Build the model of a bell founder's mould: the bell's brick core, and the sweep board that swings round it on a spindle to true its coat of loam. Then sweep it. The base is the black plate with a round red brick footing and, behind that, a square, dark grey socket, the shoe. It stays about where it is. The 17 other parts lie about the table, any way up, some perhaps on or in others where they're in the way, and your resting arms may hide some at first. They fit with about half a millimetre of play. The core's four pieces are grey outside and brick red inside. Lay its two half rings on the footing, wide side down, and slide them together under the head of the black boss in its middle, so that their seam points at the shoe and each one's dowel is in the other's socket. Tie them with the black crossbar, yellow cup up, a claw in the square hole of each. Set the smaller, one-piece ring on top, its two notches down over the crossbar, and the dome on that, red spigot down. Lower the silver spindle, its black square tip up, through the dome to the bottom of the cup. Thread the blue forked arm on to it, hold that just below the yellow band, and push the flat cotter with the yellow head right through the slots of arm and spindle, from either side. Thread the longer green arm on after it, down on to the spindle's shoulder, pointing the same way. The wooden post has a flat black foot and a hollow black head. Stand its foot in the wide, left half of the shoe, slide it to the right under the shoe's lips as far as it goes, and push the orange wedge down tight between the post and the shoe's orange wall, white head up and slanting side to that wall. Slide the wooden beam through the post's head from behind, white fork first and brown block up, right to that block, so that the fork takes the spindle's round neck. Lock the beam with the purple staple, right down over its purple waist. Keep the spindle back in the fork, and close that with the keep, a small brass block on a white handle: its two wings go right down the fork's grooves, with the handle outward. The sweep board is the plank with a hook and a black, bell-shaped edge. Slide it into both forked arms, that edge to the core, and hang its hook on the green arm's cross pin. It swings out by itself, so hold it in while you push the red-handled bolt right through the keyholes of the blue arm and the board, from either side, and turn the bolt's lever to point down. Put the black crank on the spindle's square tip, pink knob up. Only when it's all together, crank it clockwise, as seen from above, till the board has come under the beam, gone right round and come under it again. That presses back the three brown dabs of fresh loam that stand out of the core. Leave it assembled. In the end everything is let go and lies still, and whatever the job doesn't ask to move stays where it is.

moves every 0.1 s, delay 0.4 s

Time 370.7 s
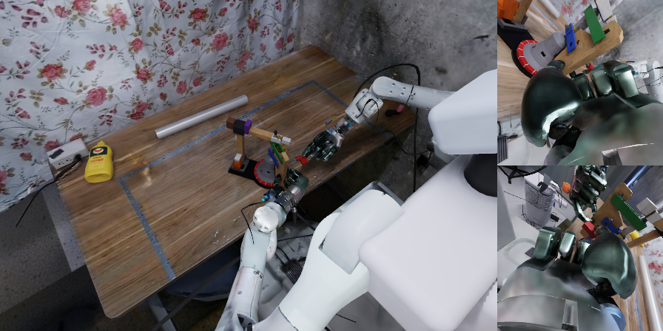C554 R549718418412500452501400497014e671662419 L531724402467525591594500534012e498666261

L500505500
L500506500e497500503
L500506500e496499503
L500505500
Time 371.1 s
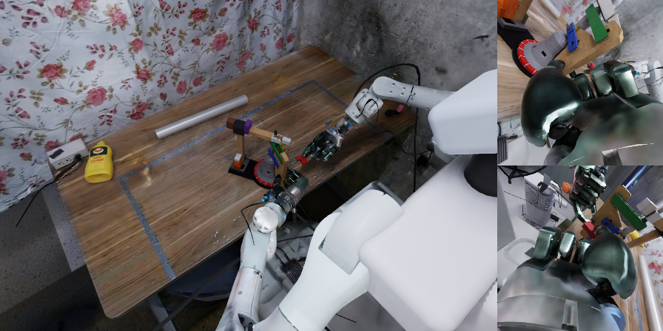C554 R549718418412500452501400497014e671662419 L531725402467524591594500534012e498666261

L500503500
hold
hold
hold
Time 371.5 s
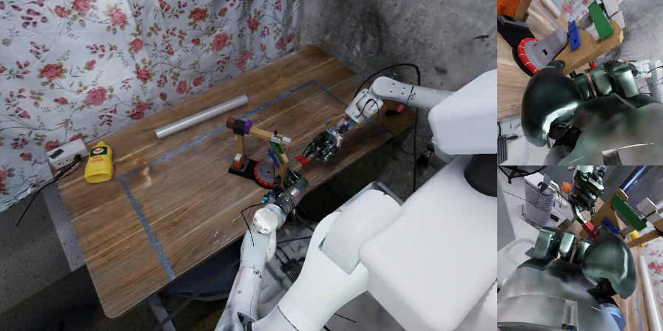C554 R549718418412500452501400497014e671662420 L531727402467525591594500534012e498667262

R498497502501498499490
R496493504503495498490
R493494502503496499490
R491499499e495490511
R495503497e500487509
R498503498
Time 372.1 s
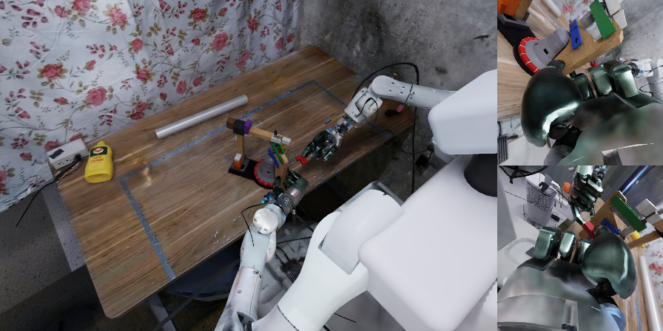C554 R548716419414503449500400495014e669661422 L531727402467525591594500534012e498667262

R498502496
R496501498
R495500498
R495500498e498494505
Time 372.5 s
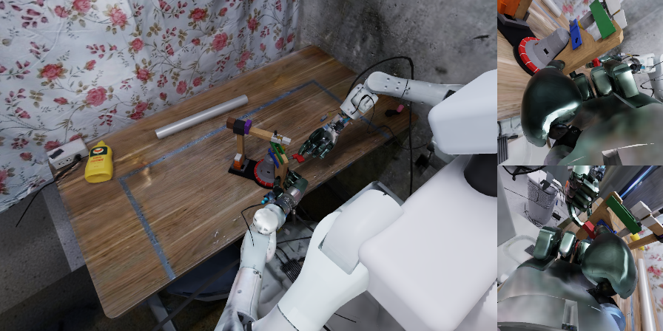C554 R545716418414503448500400494014e667660424 L531727402467525591594500534012e498667262

R494501498e498493506
R497502497
R499501497
hold
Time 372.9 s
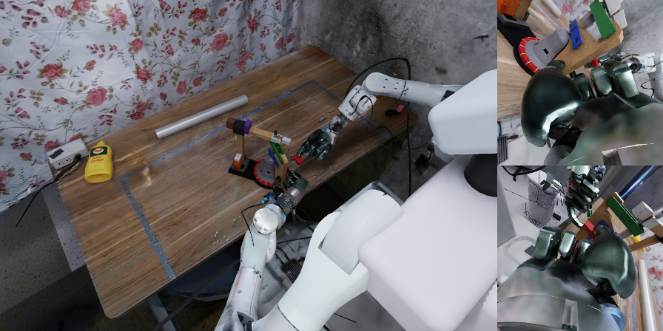C554 R543716417414503448500400494014e666659425 L531728402467525591594500534012e498667262

hold
hold
hold
hold
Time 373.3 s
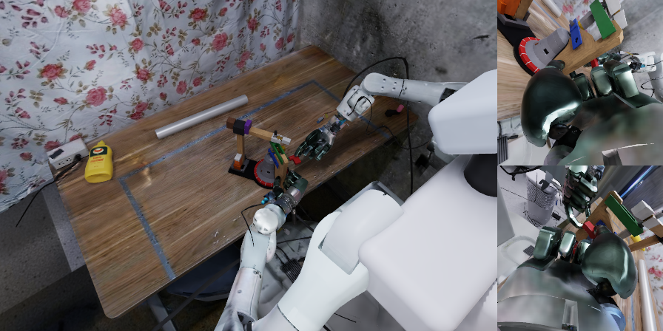C554 R542716417414503449500400494014e666658426 L531728402467525591594500534012e498667262

hold
R501501498499501501490
R501501498498502502490
R496501496
R491500495
R492500495
R493500496
R493500496
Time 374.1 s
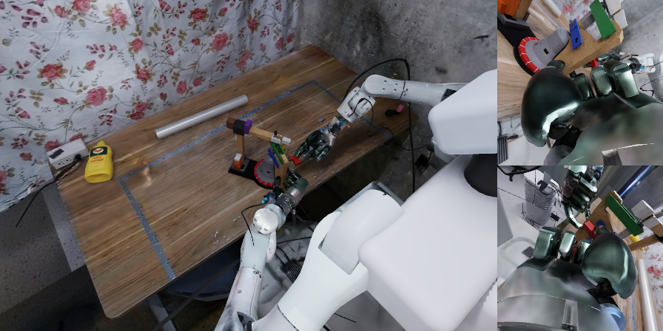C554 R542716417413501450501400495014e666659426 L531728402467525591594500534012e498667262

R494500497e496499503
R495500497e497497504
R496500497
R495500497
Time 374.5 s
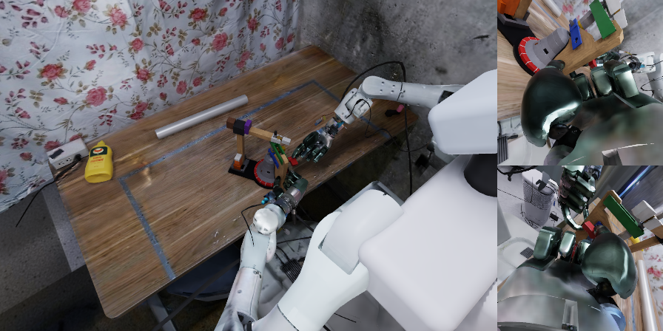C554 R539716415413501450501400495014e664660426 L531728402467525591594500534012e498667262

R494500497
R495500497
R496500498
R497500498
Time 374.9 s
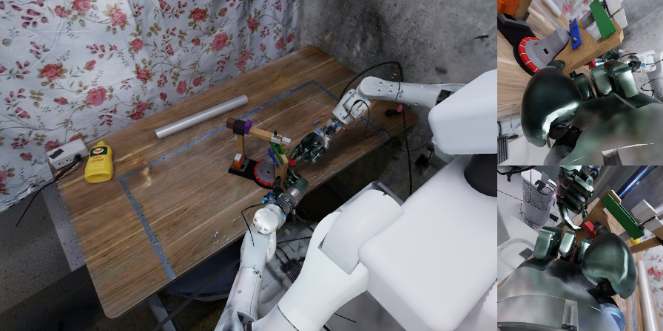C554 R537716414413501450501400495014e663660427 L531728402467525591594500534012e498667262

R498500498
hold
hold
hold
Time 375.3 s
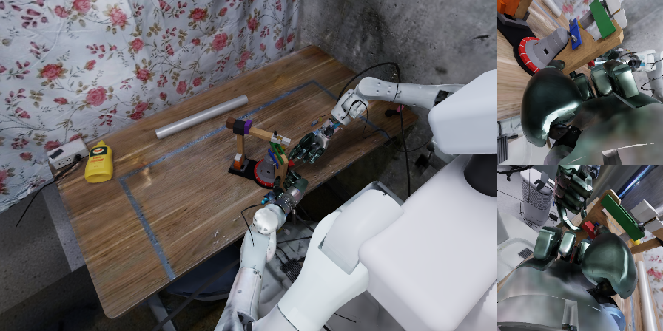C554 R536716414413501450501400495014e662660427 L531728402467525591594500534012e498667262

R499500499499499501490
R500500499506499504490
R500500499514499506490
R501500499517499507490
R501500499517499507490
R501500499518499507490
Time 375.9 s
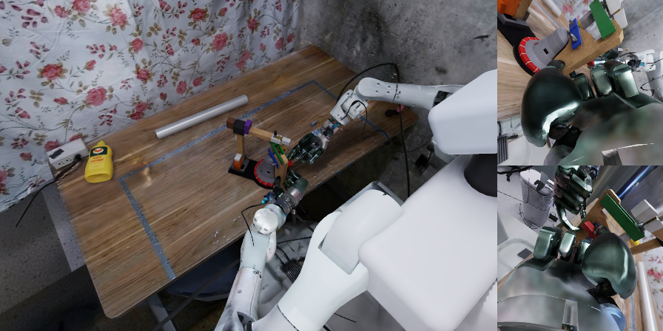C554 R536717414414501449504400493014e664660426 L531728402467525591594500534012e498667262

R501500498518499507490
R501500498517500507490
R501500498517500507490
R501500499517499507490
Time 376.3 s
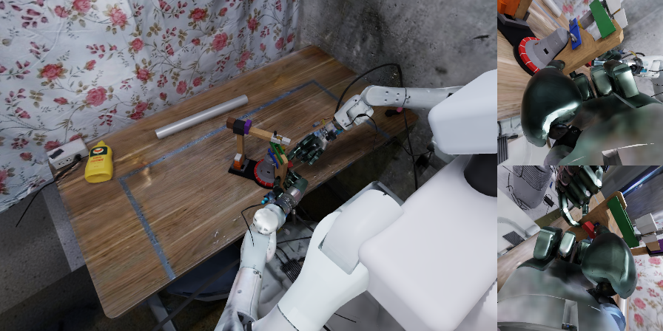C554 R535717414414504449514406469014e670659423 L531728402467525591594500534012e498667262

R501500499517499507490
R501500499517500507490
R501500498517500507490e511505486
R501501499517499506490e510507485
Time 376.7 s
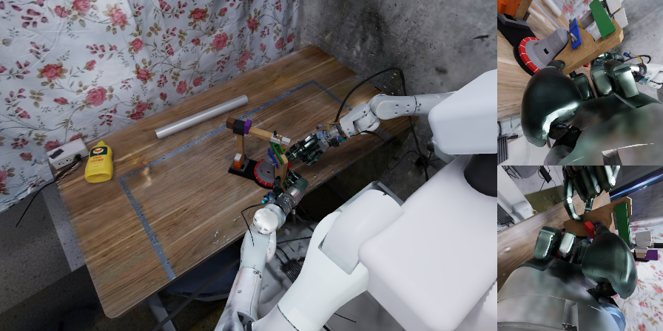C554 R535717414414508450523419447014e676657419 L531728402467525591594500534012e498667262

R501501499517499506490
R501501499517500507490
R501501499517500507490
R501501499517499507490
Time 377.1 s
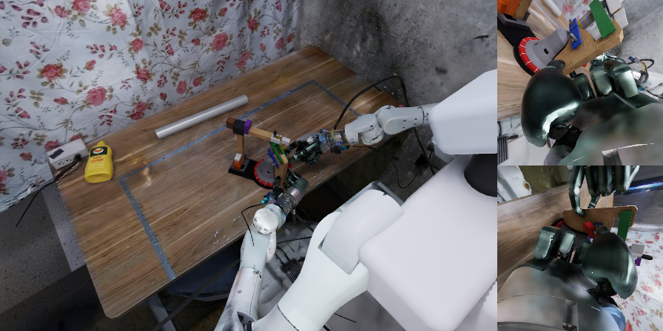C554 R535716414413512452531437429014e680658415 L531728402467525591594500534012e498667262

R501501499516499507490
R501501499517500507490e504512485
R500501499517500507490e503513485
R501501500516499507490
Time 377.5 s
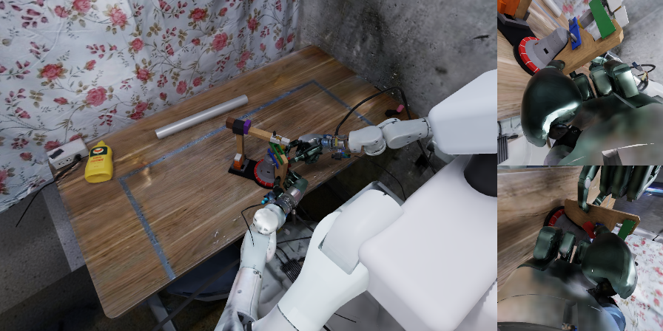C554 R536716414412515455536460416014e682661410 L531728402467525591594500534012e498667262

R501502500517499507490
R501502500517499507490
R501502500517500506490
R501502500510500503490
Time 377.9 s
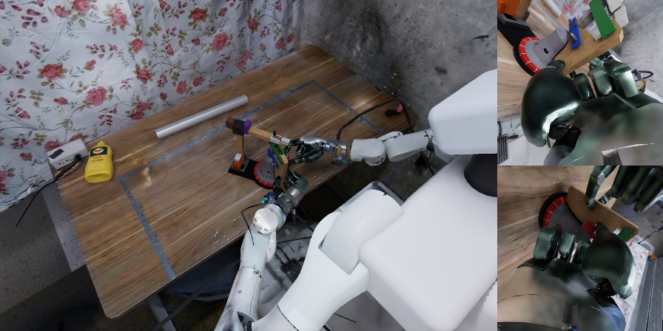C554 R535716414410516459540489409014e683665405 L531727402467525591594500534012e498667262

R501502500
hold
hold
R501501500501499500514 L500500500500500500516
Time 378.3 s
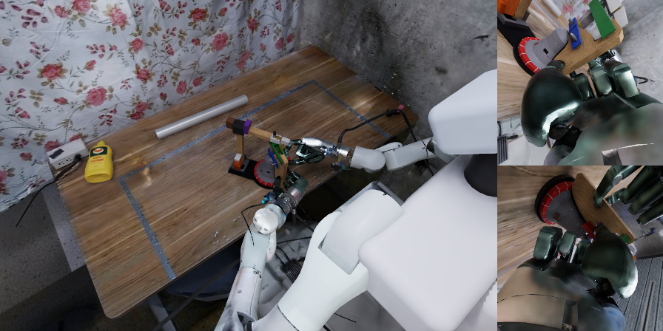C554 R535716414409517462540507409014e682668403 L531728402467525591594500534012e498667262

R500501500501499500513 L500500500500500500516
R500501500501500500510 L499500500500500500512
R500500503
R500500502
hold
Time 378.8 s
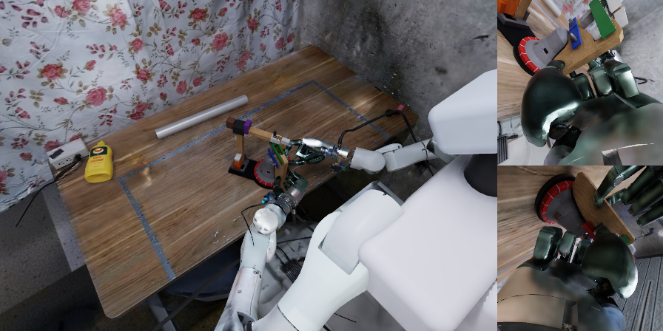C554 R536717413410517461541508409021e682668403 L531727402467525591594500534021e498667262

hold
R507499504 L502499492
R515497507 L505497485
R525495511 L511495474
R530493512 L514494466
R524493513503497499500 L511497476
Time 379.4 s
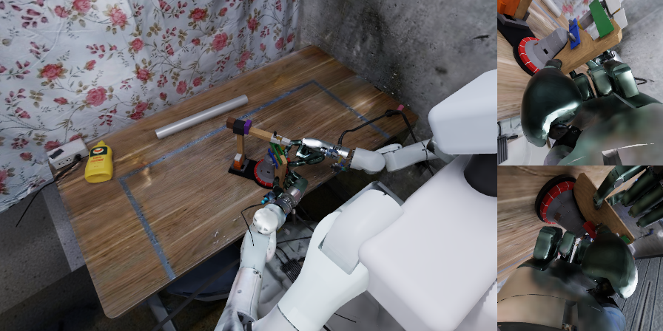C554 R536716414409517461540508409021e683666403 L530727401467524591594500534023e497665261

R517493513506496497500 L507502488
R516501525514493491500e505473511 L502502497
R518509533520491486500e503471512 L501501498
R523517548522493482520 Le507504496
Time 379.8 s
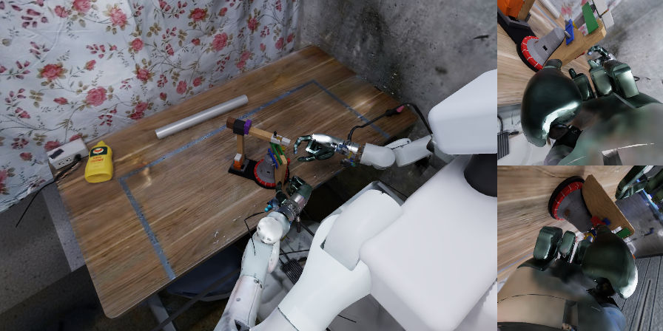C554 R547715420410520460542510410021e687656407 L534724392467524591594500534023e496659257

R527521553520496481520 Le508505495
R532522554517499481510
R535520552514500481500
R538518551512502482500
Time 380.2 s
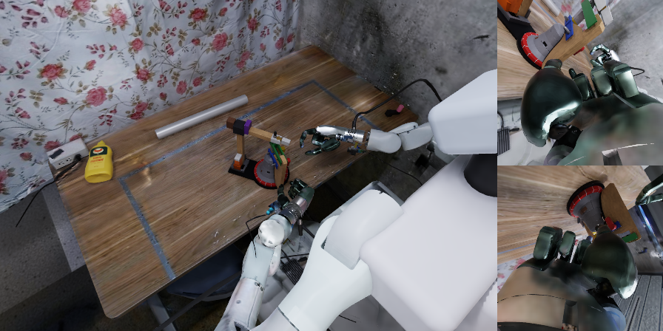C554 R554719431420543459553520418031e689646411 L534724392467524591594500534023e496658256

R539513553511504484500
R542510551510505484500e508494490
R545509549509505484500e510500487
R547506547507507485500
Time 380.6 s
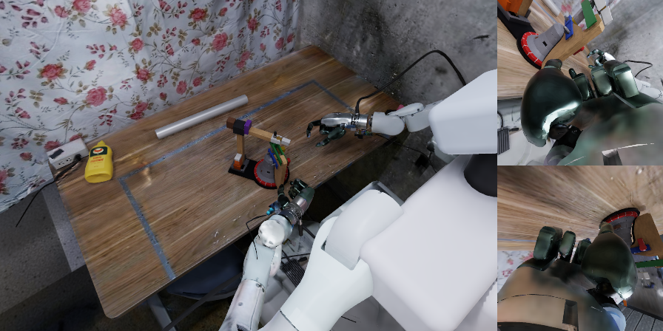C554 R568728450436570469560521423040e689637413 L534725392467525591594500534023e497658255

R549504546507507486500 Le505504497
R551503542506507486500e511509483 Le505504497
R553502540505508486500e511512482
R553500537504509487500
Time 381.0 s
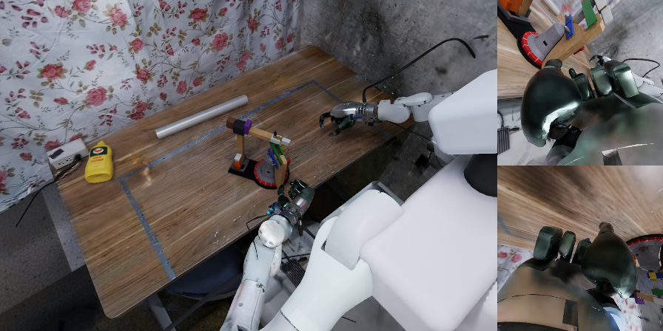C554 R589734471455588484559516421040e693637408 L534725391467525591594500534023e498659255

R554497536505509488500
R558497532504509487500e507505487
R560497528503510487500e507507487
R558494526503511488500
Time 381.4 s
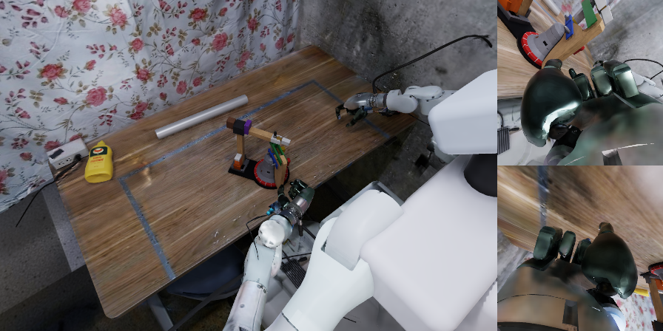C554 R610735486472596495553511416040e697639403 L534725391467525591594500534023e499659254

R559493525503510488500
R562494520502510488500
R564494518502511489500
R552497513501510491500e503504493
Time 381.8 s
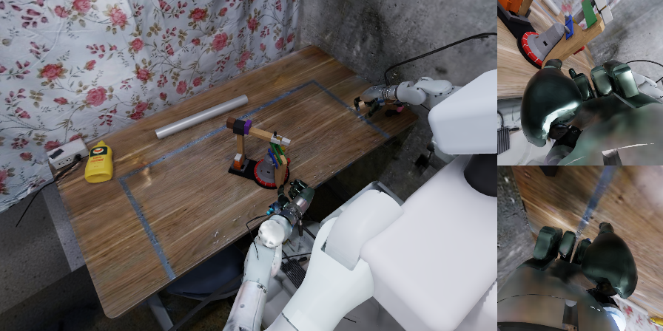C554 R634734497490599502542506410040e699640399 L534725391467525591594500534023e499659254

R541499509501508493500e502506495
R521502505500504497500
R510503502
R503503500
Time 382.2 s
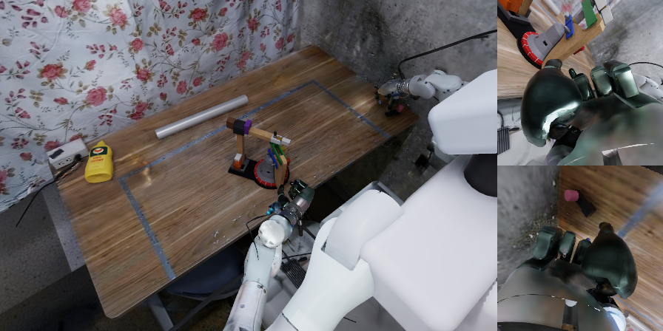C554 R655733503504600504531503405040e701639397 L534725391467525591594500534023e499659254

R500502500
hold
Re499505499
Re500504499
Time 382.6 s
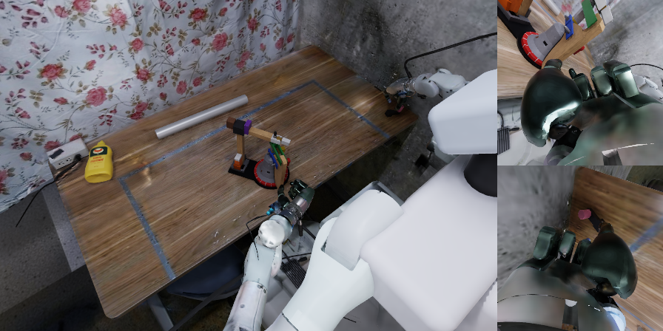C554 R661733505507600504527502404040e701640396 L534725391467525591594500534023e499659254

hold
hold
hold
hold
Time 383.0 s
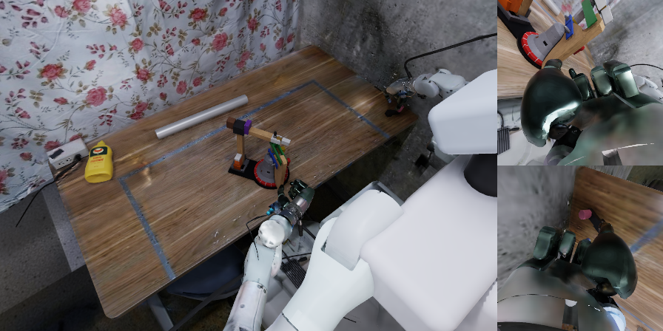C554 R661734505507600504527502404040e701641396 L534725391467525591594500534023e499659254

R500507501
R500515502499500499500
R503523501
R504527501
R505524500
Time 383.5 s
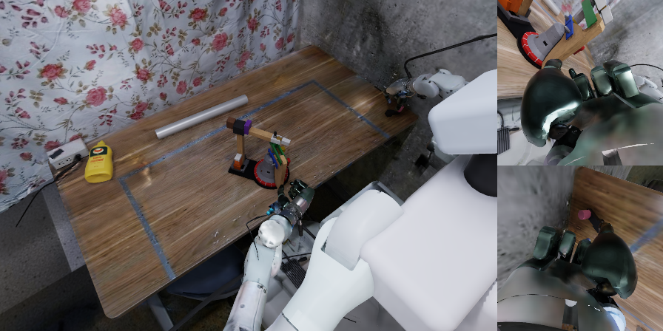C554 R661735505507600504528502404040e700642397 L534725391467525591594500534023e499659254

R504519500e496515500
R503512501e497515497
R501511499
R501505500
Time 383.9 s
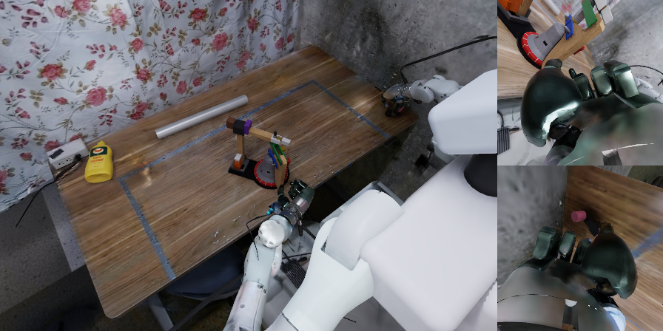C554 R661744505507600503528501404040e698644399 L534725391467525591594500534023e499659254

R501502500
R501501501500500500460
R501500501500500500460
R502500500500500500482
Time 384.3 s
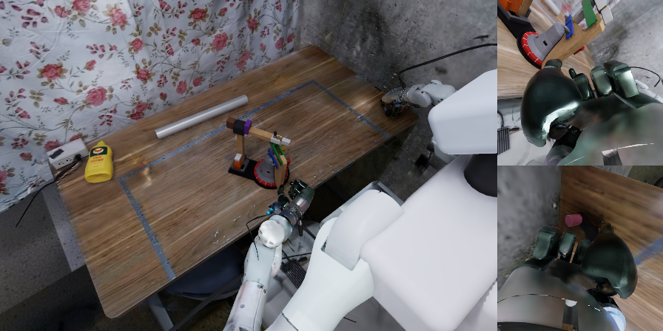C554 R661747505507600503528501404040e697647399 L534725391467525591594500534023e499659254

R501500500500500500482
R501500500500501500482
R501496500
R500492500
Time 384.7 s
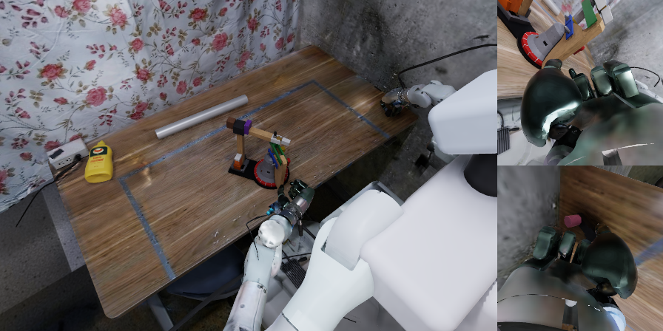C554 R662747505507600503528501404021e697647399 L534725391467525591594500534023e499659254

R499482501
R499474501
R498471501
R498471502e506497491
R498482501e503500494
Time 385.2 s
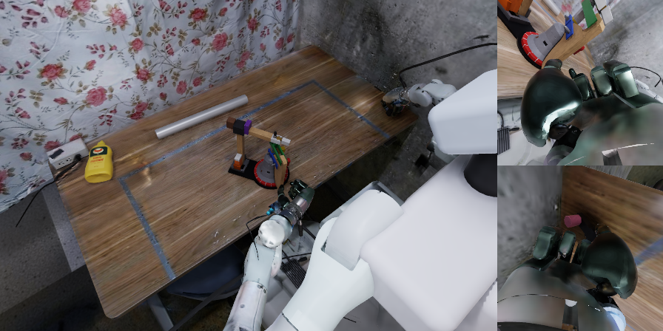C554 R662743505508600502527500404021e698646398 L534725391467525591594500534023e499659254

R498492502
R498499500
hold
hold
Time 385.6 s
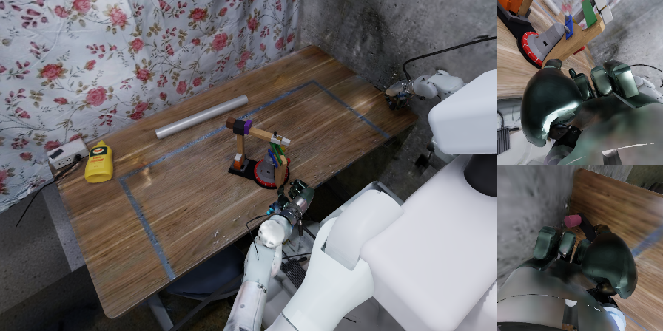C554 R662735506508600503527501404021e700644396 L534725391467525591594500534023e499659254

R501498501 L501499499
R502496503 L502497497
R492494503499497502490 L503494495500500498500
R480493502498495504490 L504492494500499496500
R457493498497491505490 L505490495499498493500
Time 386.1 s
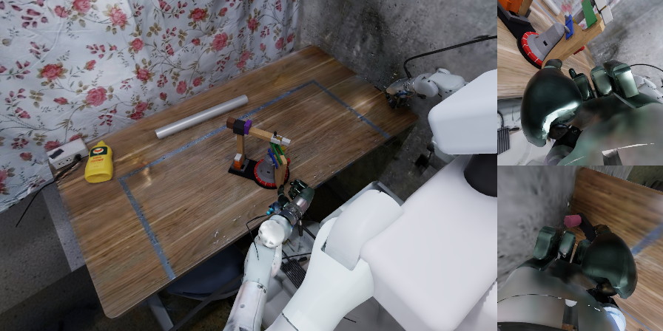C554 R662735506507600503528501404021e700644396 L534725391467525591594500534023e499659254

R441493494497489506490 L506488495498498490500
R433494487496488507490 L505487498499498489500e508500492
R434494484496488506490 L505488500499497488500e511505491
R434491484497487505490e490506513 L504489501499496487500
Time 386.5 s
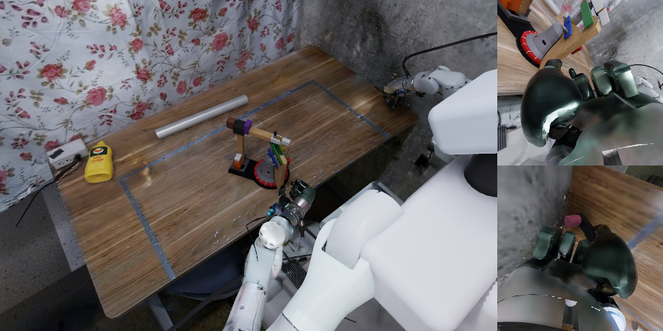C554 R651733505502600499535499406021e699643399 L536722389467529590593493536023e499657252

R434490482498487505490e489509513 L504489502499497488500
R434488480498487506490 L504490503499497488500
R435486479498487505490 L504489504499497488500
R437483479499486504490 L504490504498497488500
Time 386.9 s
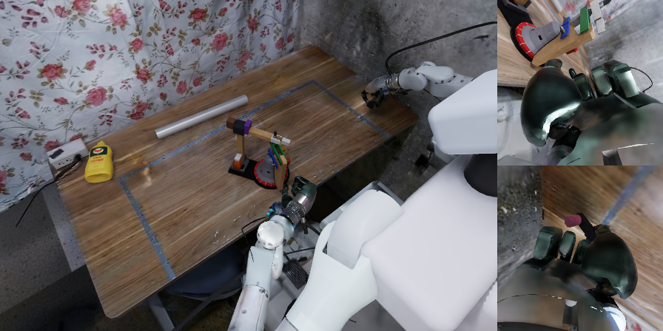C554 R625729499494600494551498414021e695642405 L538717389469536588589478540023e501657251

R438482477500486504490e487510513 L504490505499497489500
R440480474501485503490e487517510 L504490505499497489500e507507498
R439478471500485504490 L504490506499497488500
R441474471502484504490 L504489506499497488500
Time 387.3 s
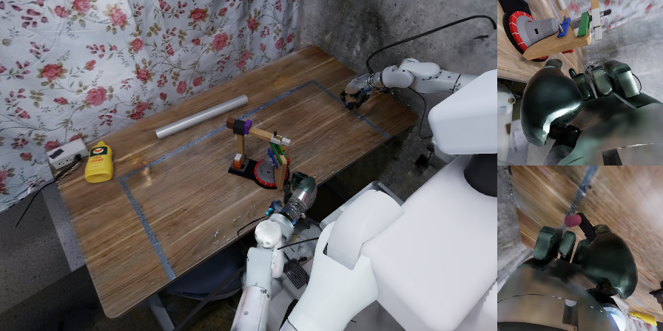C554 R603724492489599490563499423021e691644410 L539714390472542586583466544023e502658250

R444475470502484503490e482514514 L504490506499497488500
R446474467503484502490e479520513 L503489507499497488500
R445472465503484502490 L503490507499497488500
R448469463504482502490 L503490507499497489500
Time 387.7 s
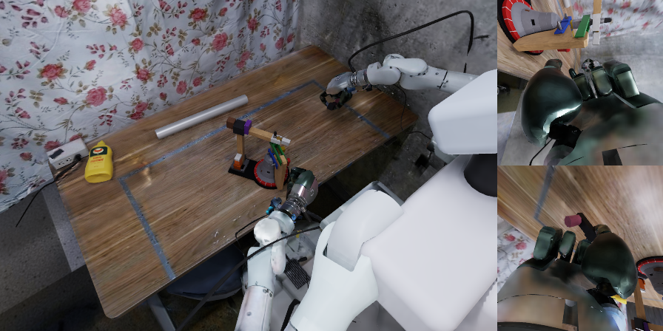C554 R577714481486599489579504439021e684648416 L541711392476549584573452549023e505661250

R450469461505482501490 L503490507499497489500
R454469459507481501490 L503490507499497488500
R455468456508480501490 L503491507499497488500
R459468454510479500490 L503491508499497488500
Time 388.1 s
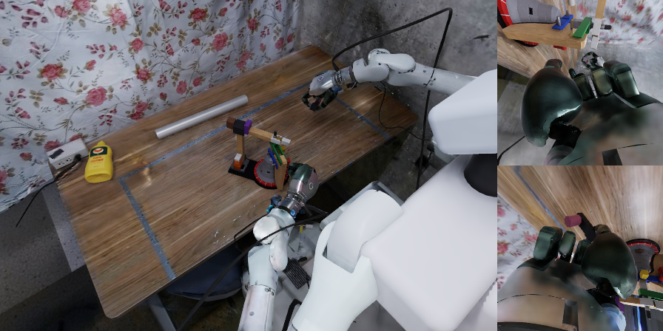C554 R559705469486599490590508456021e677652421 L542708394481554582563443553023e506663250

R461467452511479499490 L502492508499496488500
R464469447513477498490 L501492509499496488500
R467471445516476497490 L501492509499497488500
R473480448516478497490 L499492509499497489500
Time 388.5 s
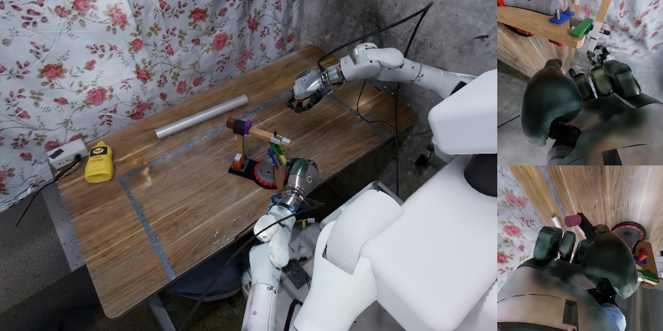C554 R542693453488599498598512482021e666654428 L543704396487558580550434556023e509666250

R478487453516480497490 L498492510498497489500
R485498466511486497490 L498494508499497491500
R488502476507491498490e482494507 L498494507500498493500
R492506487503496499490e490493506 L499497505500499495500e498502504
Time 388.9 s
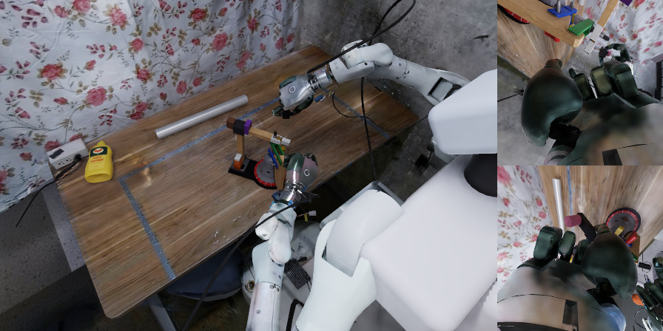C554 R529682433490598515599508515021e651656434 L543701400493561579536428559023e511669251

R493505490 L498498504
R496505495 L499499502
R496502496501500500490 L499499502500500499500
R498501499e498494503
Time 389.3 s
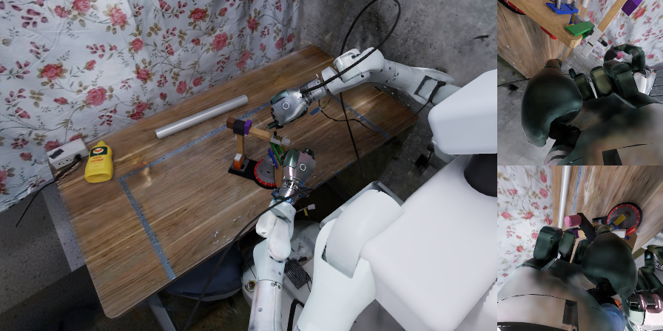C554 R524682422489596525596503529021e642655437 L543700402498563578526425561023e512671253

Re500493504
hold
hold
hold
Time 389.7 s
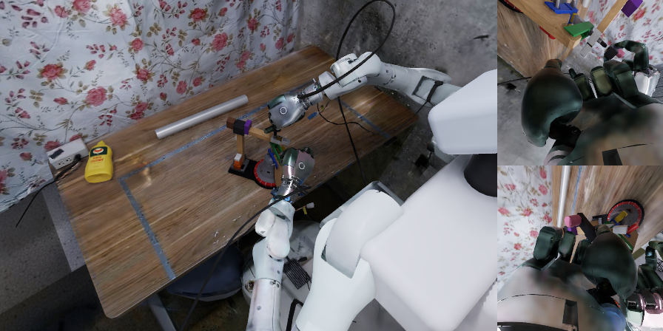C554 R523683421490596526596503529021e641655438 L542700402498563578525425561023e511671253

hold
hold
R499500500500499500490
hold
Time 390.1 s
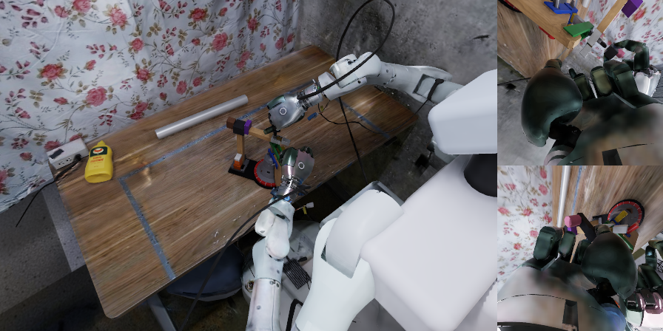C554 R523683421490596526596503529021e641654438 L542699403498563578525425561023e511671253

R500504501
R500507500
R500506500e503495502
R500505500e503493503
R500503500
R500505498
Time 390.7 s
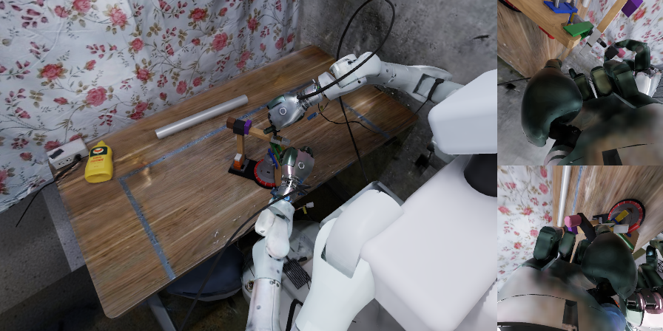C554 R523684421489596526595503530021e641653439 L542699403498563578525425561023e511671254

R500506500
R500505500
R500502500
hold
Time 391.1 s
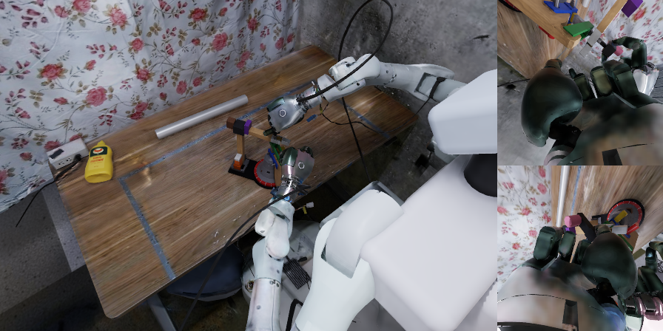C554 R523685421489596526595503530021e642652439 L542699403498563578525425561023e511671254

hold
hold
R500500500501501500490
R499499500501502500490
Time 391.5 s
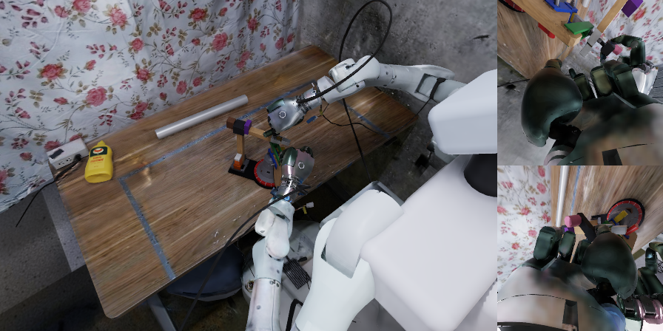C554 R523686421489596526595503530021e642653439 L542699403498563578525425561023e511671254

R499501498
R499504499
R500505499
R500505499
R500504500e502496502
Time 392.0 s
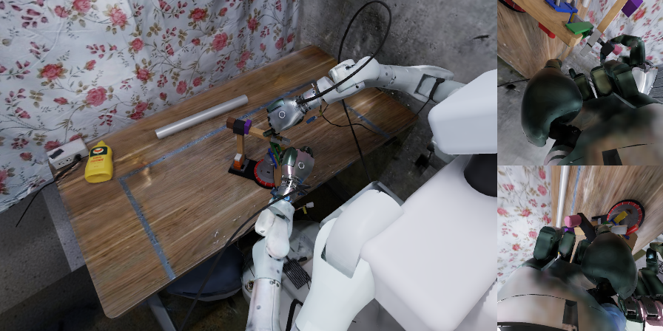C554 R523686421490596527596502529021e642653438 L542699403498563578525425561023e511671254

R500504500e502495502
hold
hold
hold
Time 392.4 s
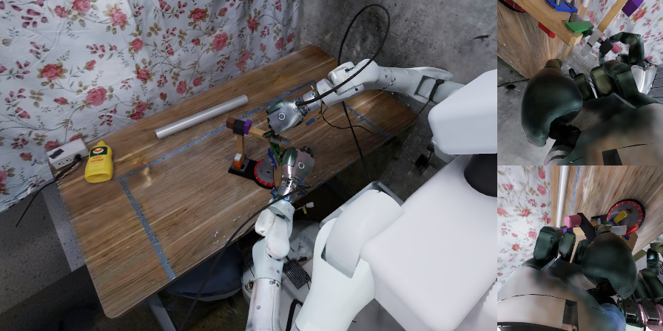C554 R523688421490596526596502529021e642654438 L542699403498563578525425561023e511671254

hold
R501501500500500500517
R501501500500500500517
R501501500500500499514
